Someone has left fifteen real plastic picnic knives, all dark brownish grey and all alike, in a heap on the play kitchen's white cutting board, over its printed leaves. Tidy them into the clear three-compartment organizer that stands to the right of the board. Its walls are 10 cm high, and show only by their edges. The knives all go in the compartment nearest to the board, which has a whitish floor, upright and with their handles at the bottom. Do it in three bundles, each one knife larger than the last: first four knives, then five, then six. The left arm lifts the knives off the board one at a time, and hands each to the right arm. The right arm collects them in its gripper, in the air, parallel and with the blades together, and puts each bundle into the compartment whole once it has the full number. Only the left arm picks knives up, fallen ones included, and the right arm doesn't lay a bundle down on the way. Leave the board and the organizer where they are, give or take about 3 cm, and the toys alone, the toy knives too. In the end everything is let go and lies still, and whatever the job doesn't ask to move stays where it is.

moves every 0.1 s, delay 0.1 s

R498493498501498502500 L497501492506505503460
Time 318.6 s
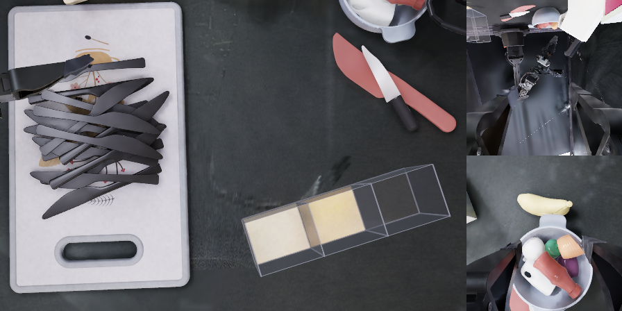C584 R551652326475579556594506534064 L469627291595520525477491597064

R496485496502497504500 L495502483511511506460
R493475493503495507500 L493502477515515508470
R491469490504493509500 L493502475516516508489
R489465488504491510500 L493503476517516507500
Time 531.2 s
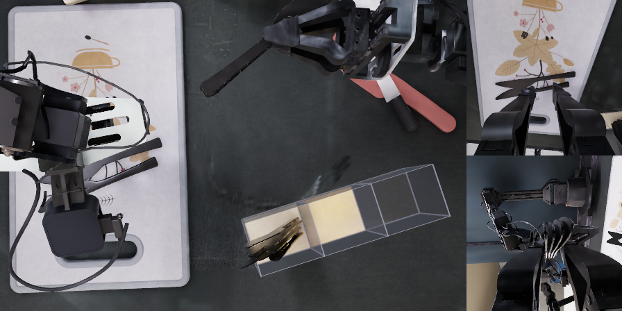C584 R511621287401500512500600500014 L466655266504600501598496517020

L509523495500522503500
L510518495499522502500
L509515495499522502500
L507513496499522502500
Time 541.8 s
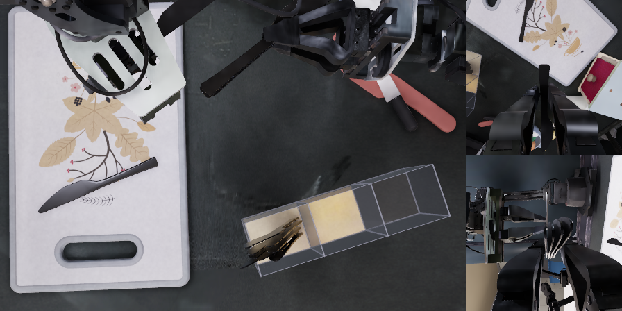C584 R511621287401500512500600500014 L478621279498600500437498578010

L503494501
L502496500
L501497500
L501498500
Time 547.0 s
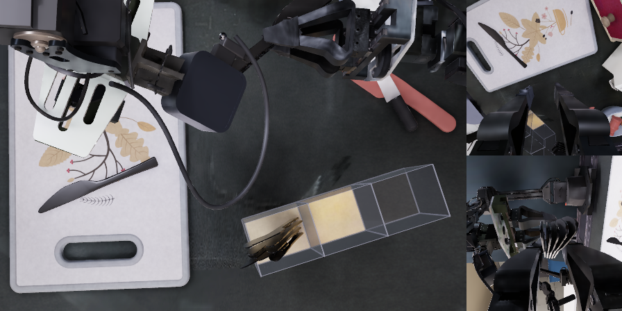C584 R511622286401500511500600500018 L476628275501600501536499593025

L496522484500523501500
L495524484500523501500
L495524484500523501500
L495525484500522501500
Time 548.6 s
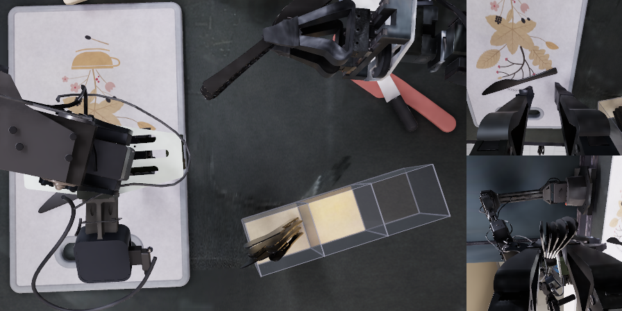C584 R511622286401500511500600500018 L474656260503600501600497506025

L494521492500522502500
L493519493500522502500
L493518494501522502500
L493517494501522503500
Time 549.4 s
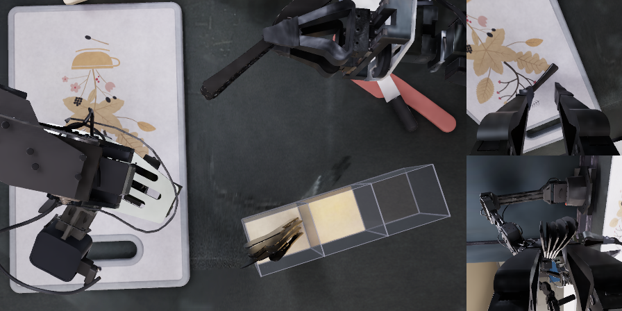C584 R511622286401500511500600500018 L474665258503600500589497455025

L493511497500513503500
L492511497500514503500
L492512498501518503500
L493511498501513503500
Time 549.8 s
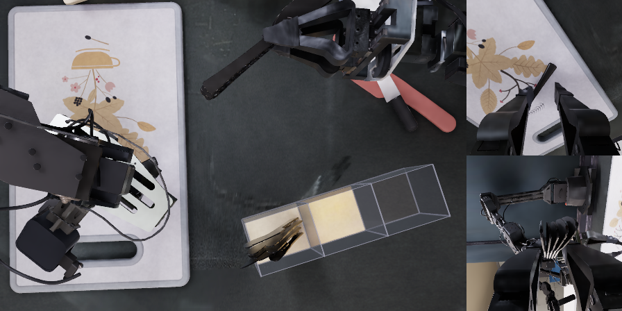C584 R511622286401500511500600500018 L474667258503600500579497439025

L493508498500506502500
L493507498500502502500
L493506498
L493505498
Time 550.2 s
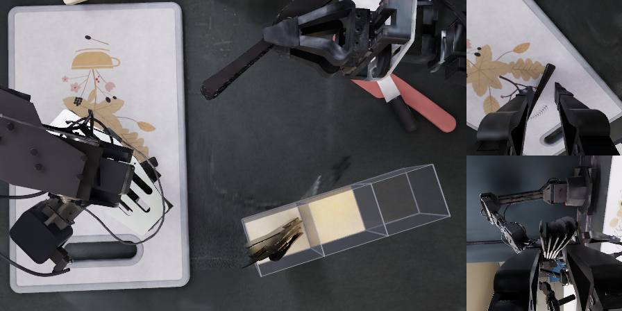C584 R511622286401500511500600500018 L474668258504600500574497433025

L493505498
L495504498
L496503498
L497502499
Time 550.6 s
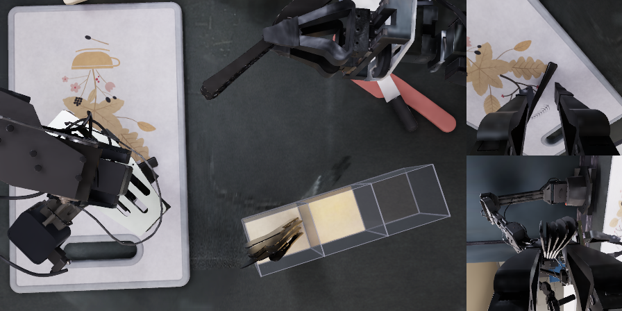C584 R511622286401500511500600500018 L473669257502600500574498432025

hold
hold
hold
L500502500500508500500
L500504500500516500500
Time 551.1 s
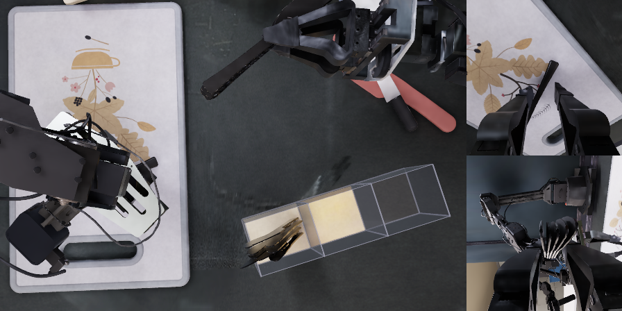C584 R511622286401500511500600500018 L473669257502600500572499431025

L500505500500520500500
L500505500500521500500
L500504500500522501500
L500503501500521500500
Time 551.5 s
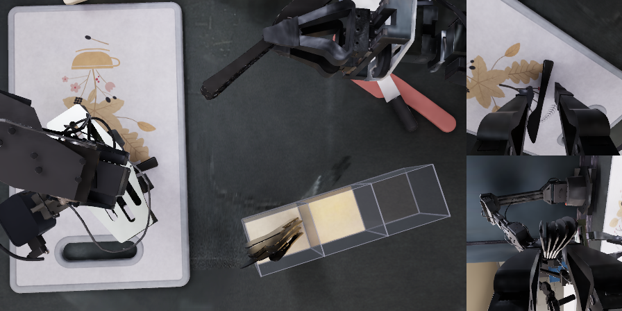C584 R511622286401500511500600500018 L473671257502600500552499415025

L500502501500513500500
L500501502500505500500
L500500502
L500500502
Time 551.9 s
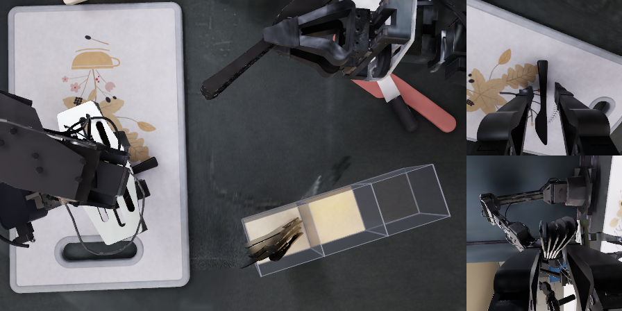C584 R511622286401500511500600500018 L473671257502600500538499408025

L500500502
L500500502
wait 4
L500505501
L500510501
L500509501
L500505501
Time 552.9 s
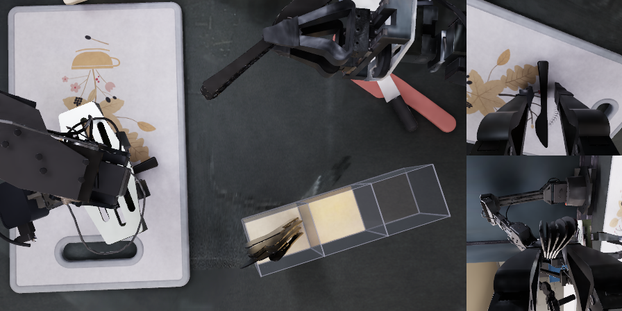C584 R511622286401500511500600500018 L472673257501600500538499408025

L500502501500499500482
L500501501500499500482
L500500501501499500490
L499501502
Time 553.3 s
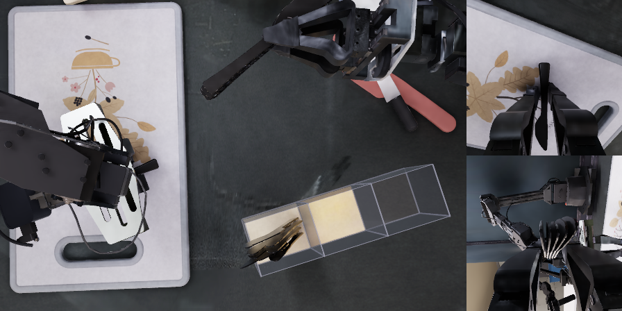C584 R511622286401500511500600500018 L473674257502600499539499408010

hold
hold
L499495500
L499489500
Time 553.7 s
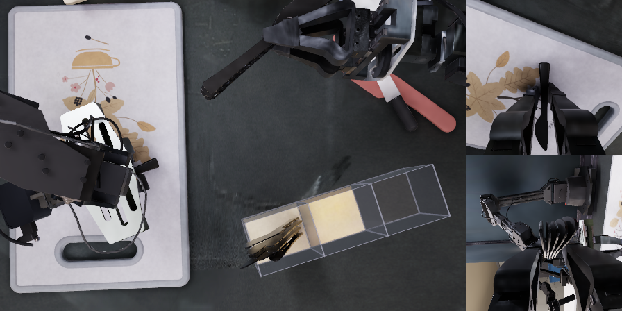C584 R511622286401500511500600500018 L473674257502600500539499408010

L500484500500491500500
L502479500499483499500
L505476501499479498500
L507475501499478497500
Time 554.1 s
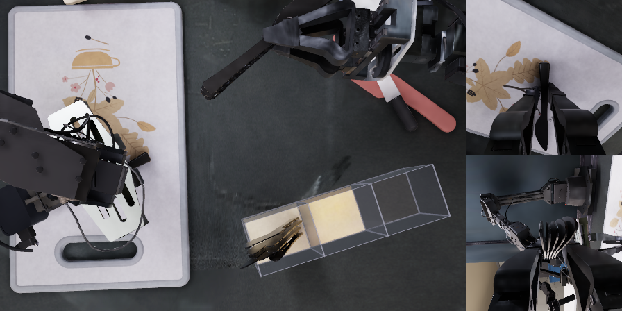C584 R511622286401500511500600500018 L470671258498600501550502413010

L507477503499477497500
L507477504499477497500
L507478506499477497500
L506478507499478497500
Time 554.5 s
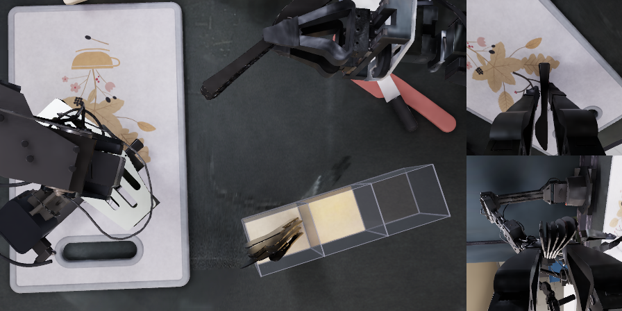C584 R511622286401500511500600500018 L470666260498600501572502431010

L506478508499478496500
L506479508500477497500
L507479509500477497500
L507480509499478497500
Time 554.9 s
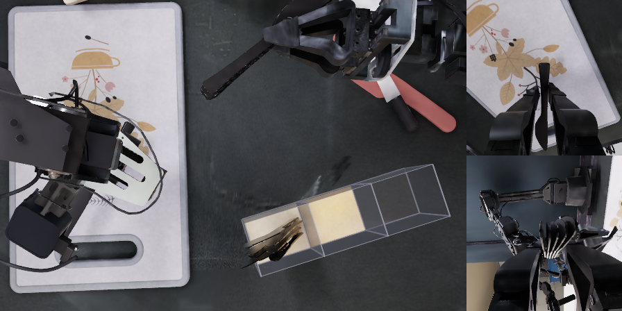C584 R511622286401500511500600500018 L470661263498600501589502454010

L506480511499477496500
L506481511499477496500
L506481511499477496500
L506482511500477497500
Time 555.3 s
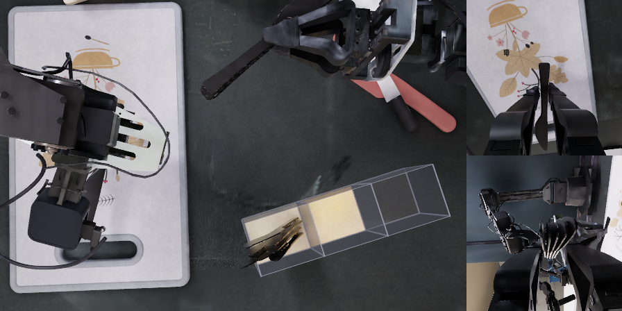C584 R511622286401500511500600500018 L469658268498600501598502481010

L506482511500477497500
L506482511500478497500
L506481511499478496500
L506481512499477496500
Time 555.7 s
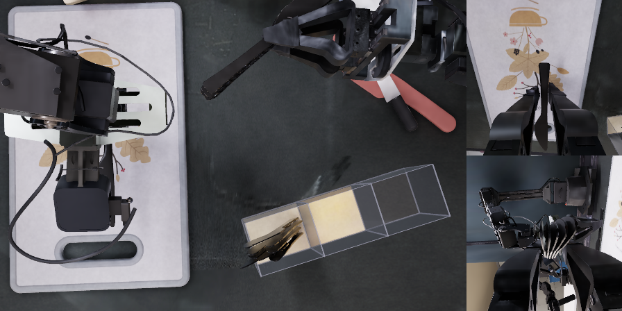C584 R511622286401500511500600500018 L468654272497600502600503509010

L506481512500477496500
L506481512500477496500
L507481511500478496500
L507481512500477496500
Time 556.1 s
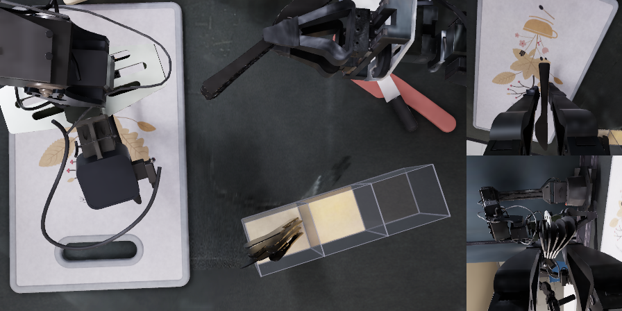C584 R511622286401500511500600500018 L468651277497600501593502537010

L507481512500477496500
L506481512500477496500
L507480512500478496500
L508479511500478496500
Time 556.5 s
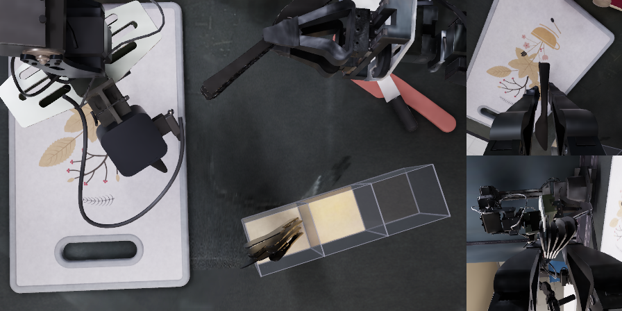C584 R511622286401500511500600500018 L468648282497600501579501562010

L509477510500477496500
L510476509500477496500
L511476507500477496500
L511476506500478496500
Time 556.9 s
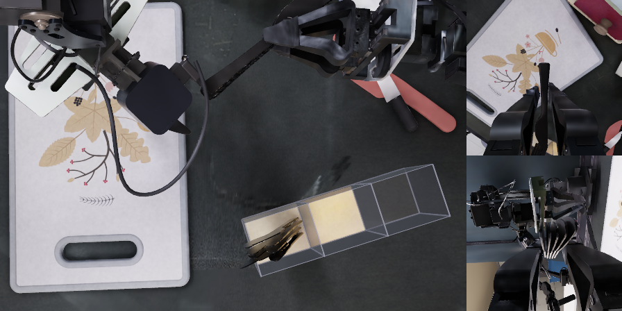C584 R511622286401500511500600500018 L468643285497600501558501581010

L512476503500478496500
L514475501500477496500
L514476499501477497500
L514477497501478497500
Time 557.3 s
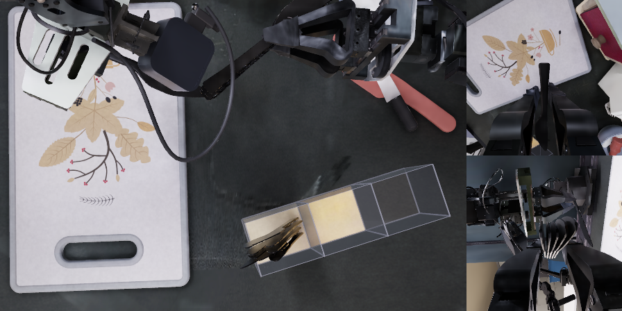C584 R511622286401500511500600500018 L470637287497600501533500594010

L514480496500478497500
L515480494500478497500
L516481492500479497500
L515481491501479497500
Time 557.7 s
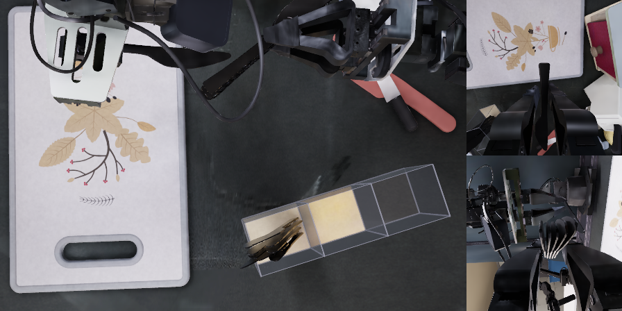C584 R511622286401500511500600500018 L473632286497600500504500600010

L515481490501479497500
L515480488500479497500
L515480489500479497500
L515481489501479497500
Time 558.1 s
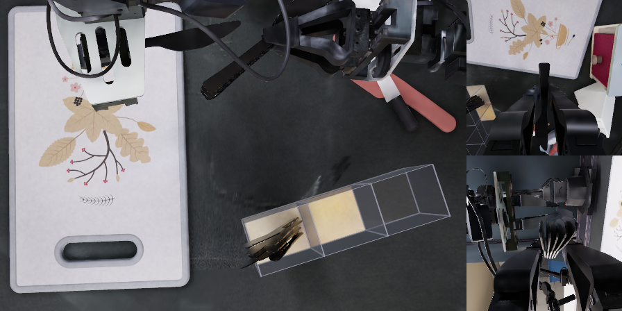C584 R511622286401500511500600500018 L476628284497600500475499597010

L515481489501479497500
L515480488501480497500
L515480489501480497500
L514481489501479497500
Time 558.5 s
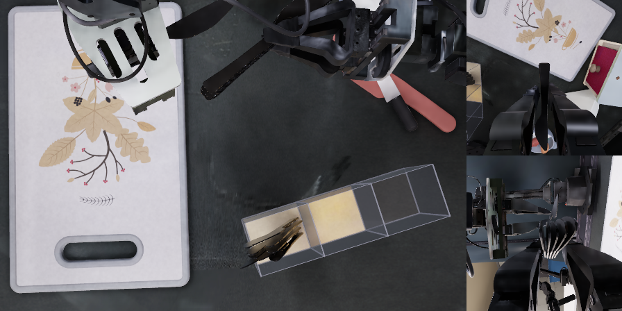C584 R511622286401500511500600500018 L479623282497600500449499586010

L511485491501487497500
L508489494500496497500
L506491496500500497500
L505493496500500497500
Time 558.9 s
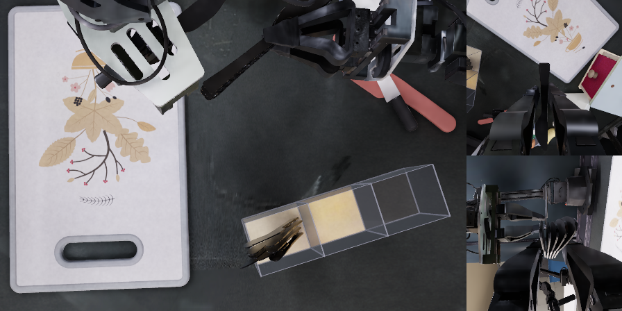C584 R511622286401500511500600500018 L481621280497600500437498578010

L505492497501500497500
L505492497501500496500
L504494497500501497500
L503496498
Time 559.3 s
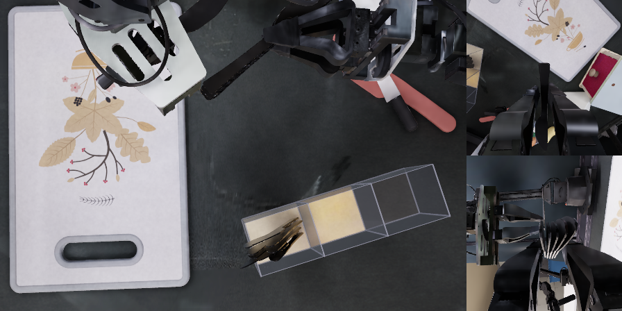C584 R511622286401500511500600500018 L482620280498600500437499577010

L501497499
L500497500
L500498500
L500498500
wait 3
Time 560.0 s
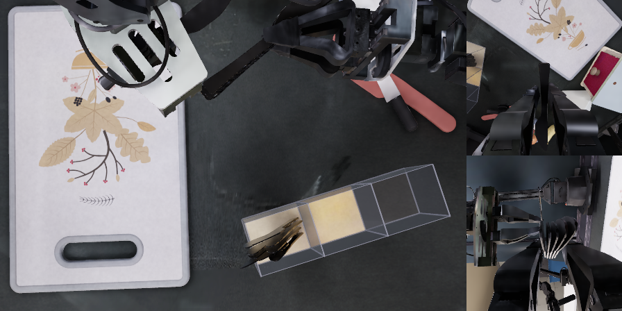C584 R511622286401500511500600500018 L482619280499600500437500578010

hold
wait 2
R500500500500500500528 L508500499
R500500500500500500528 L517500499
R500500500500500500523 L529503499
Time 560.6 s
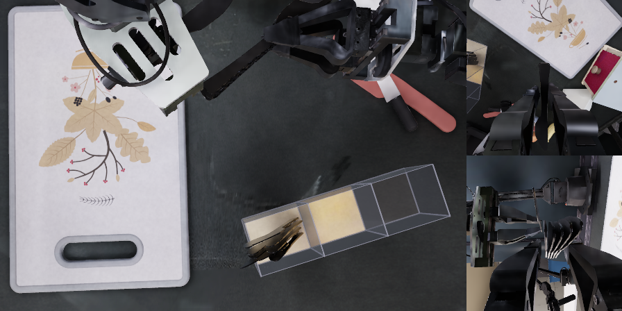C584 R511622286401500511500600500031 L484618279501600500437501578010

R500500500500500500505 L537504500
L542505500
L528505500
L524505500
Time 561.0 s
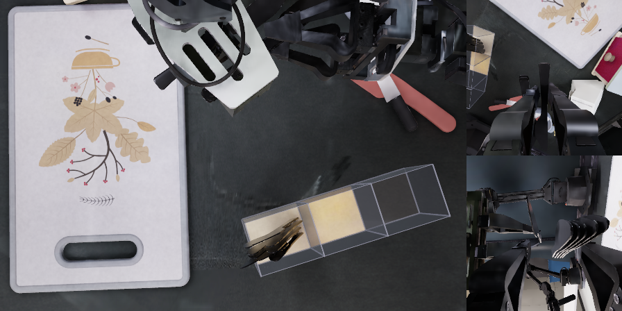C584 R511622286401500511500600500044 L496618280501600500437501578010

L525503500
L522504500
L516504500
R500500500500500500460 L509503500
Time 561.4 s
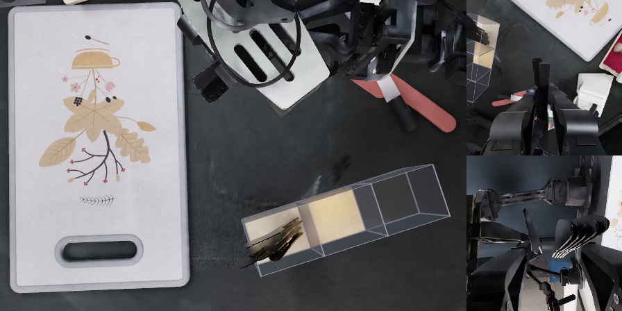C584 R511622286401500511500600500044 L504618280501600500437501577010

R500500500500500500460 L504504500
R500500500500500500469 L501503500
R500501500500500499480 L501501500501500500504
R500501500500500499480
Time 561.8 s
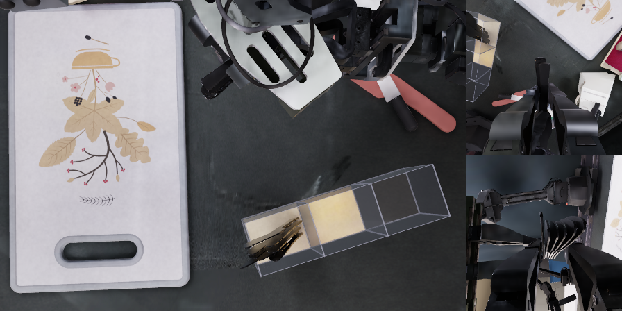C584 R511621286401500511500600500021 L505619280500600500437500577010

R500501500500500499480
L501501500500500500514
L501501500500500500511
L500501500500500500507
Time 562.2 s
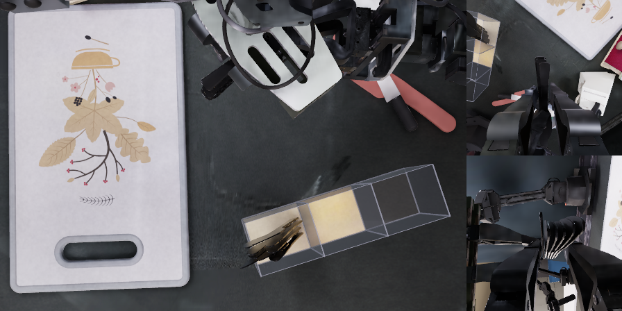C584 R511622286401501511501600499021 L506619280500600500437500578017

hold
hold
hold
L497496499
L495490498
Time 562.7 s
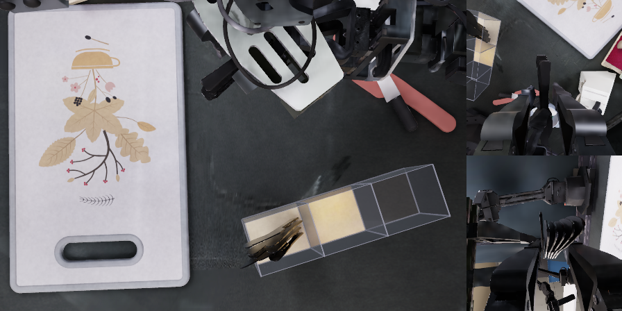C584 R512622286401501511501600499021 L506619280500600500437500578021

L483489495
L473489493
L465490493
L463494494
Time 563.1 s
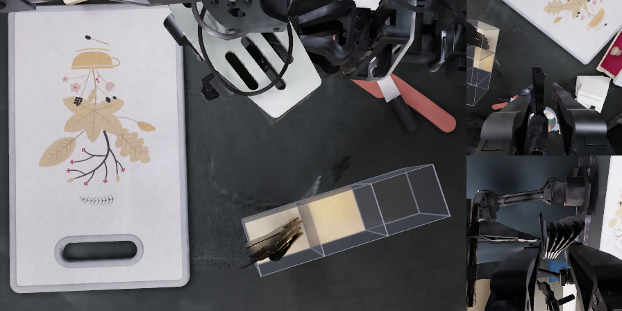C584 R512622286401501511501600499021 L500617278499600500437499578021

R504493494507498498490 L462498496
R509488488514495494490 L461501497
R512485483518493492490 L468502498
R513486481519492491490 L475502498
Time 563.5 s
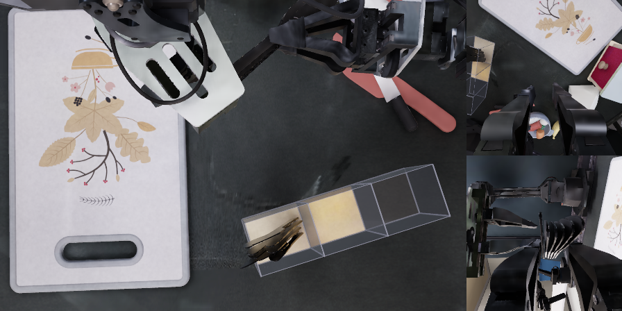C584 R513619285401504509505599511021 L488616276500600500437500578021

R512488478519492492490 L486502499
R512487478519491492490 L493502500
R511487477519490493490 L496501500
R511488478519490493490 L497501500
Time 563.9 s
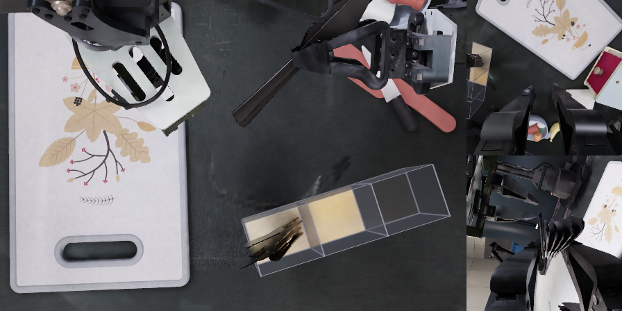C584 R518614280401512502512593536021 L483616276500600500438500578021

R510490477518490492490 L498500500
R509491477518490492490 L498500500
R509492477517489492490 L498500500
R508493477516488492490
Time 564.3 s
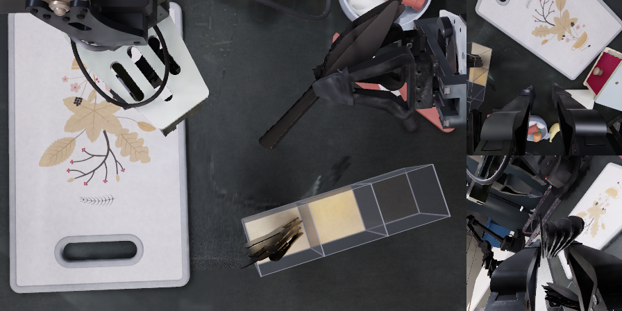C584 R522611273402521495514579560021 L483617276500600500437500578021

R508496477516488492490
R507497476517488492490
R506498476517488491490
R506499477517488491490
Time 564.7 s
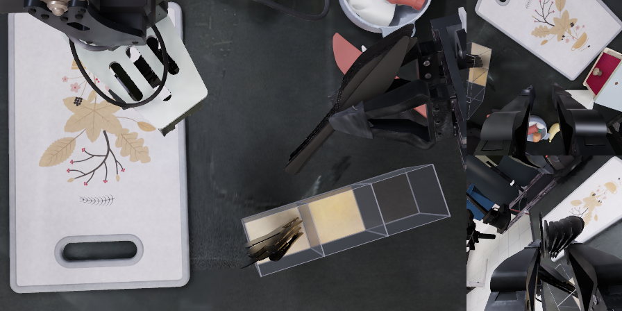C584 R525610266406532487511564576021 L483617276500600500437500578021

R506500478518488492490
R505501478517487491490
R504503478517487491490
R504506479515487490490
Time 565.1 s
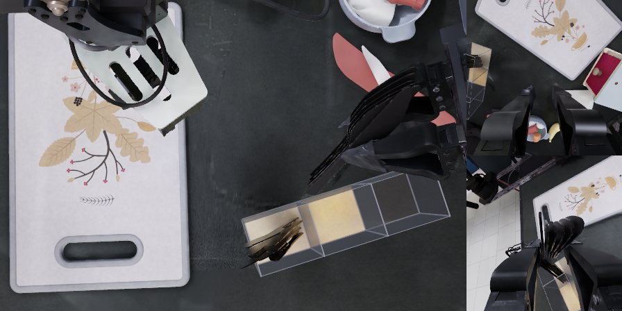C584 R527610260412545482504544590021 L483617276500600500437500578021

R504507479515487489490
R503507480515487489490
R502508480514487489490
R502507480514487489490
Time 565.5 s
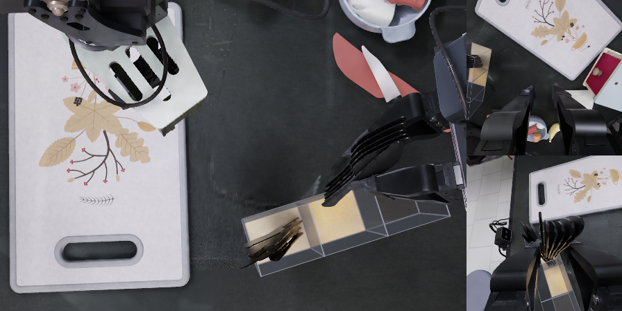C584 R528612254422559480493524597021 L483617276500600500437500578021

R501505486508491492490
R502505486507492493490
R501505487507492493490
R501505486508492493490
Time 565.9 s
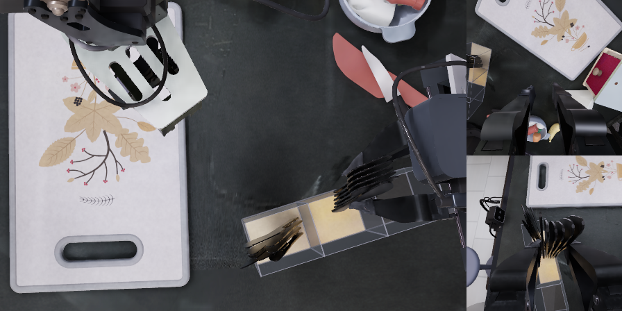C584 R529614250430568479483512598021 L483617276500600500437500578021

R501503489505495496490
R501502490504495496490
R501503490505494495490
R501504489506493494490
